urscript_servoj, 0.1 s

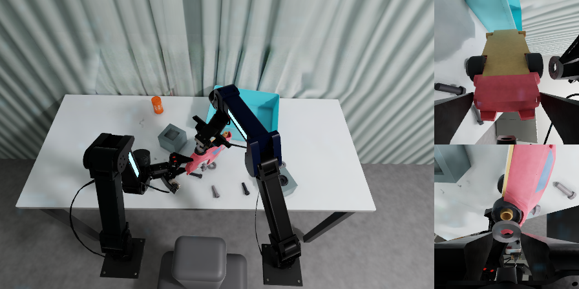R joints 25 139 130 -86 -34 -125, 369 25 199, -31 47 -82, -57 -79 -23, 37. L joints -4 122 28 65 60 124, 328 81 120, 38 -89 -24, -5 -28 96, 91. Camera -142 -32 1003, 54 0 -84, 4 -100 2
servoj([0.4364, 2.4325, 2.2641, -1.4996, -0.5968, -2.1799]) # right
rq_move(158) # right
servoj([-0.0634, 2.1290, 0.4822, 1.1390, 1.0444, 2.1709]) # left
rq_move(14) # left

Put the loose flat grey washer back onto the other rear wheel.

servoj([0.4370, 2.4401, 2.2498, -1.4815, -0.5972, -2.1785]) # right
rq_move(255) # right
servoj([-0.0644, 2.1295, 0.4817, 1.1402, 1.0434, 2.1703]) # left
rq_move(116) # left
